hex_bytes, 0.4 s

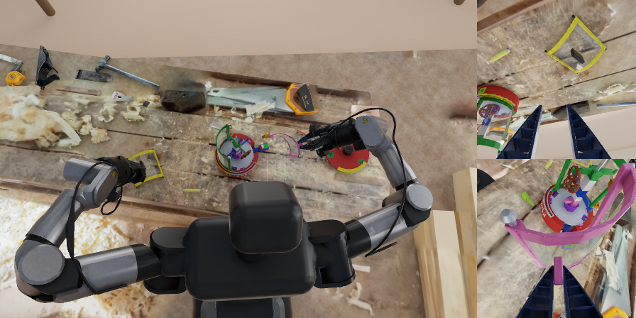R 239 1111 409, -70 71 1, -36 -36 86, 10. L -339 1051 306, 14 94 32, -89 -3 46, 32. Camera 1271, 1 95 30, 100 -1 0

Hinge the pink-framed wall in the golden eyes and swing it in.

8DC98E9748ED859979FFF800800800800800800AF2
